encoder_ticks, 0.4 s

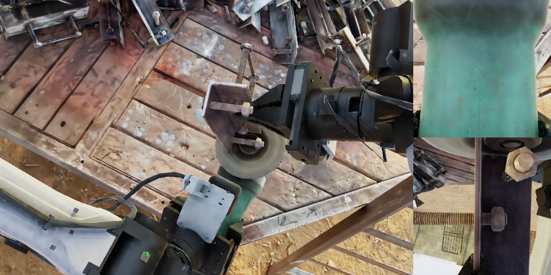R joints 25 88 86 -68 -49 101, 233 25 268, -14 78 -61, -94 -30 -18, 3. L joints -86 74 39 -33 -47 -80, 143 -12 117, 75 -20 -63, -5 -97 25, 60. Camera 0 0 701, 38 11 -92, 49 -87 10
2338,3055,3022,1270,1487,3194,3,1073,2887,2488,1672,1511,1137,60

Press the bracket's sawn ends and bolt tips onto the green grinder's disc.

2377,3072,3185,1172,1554,3235,0,1081,2899,2479,1653,1514,1133,20
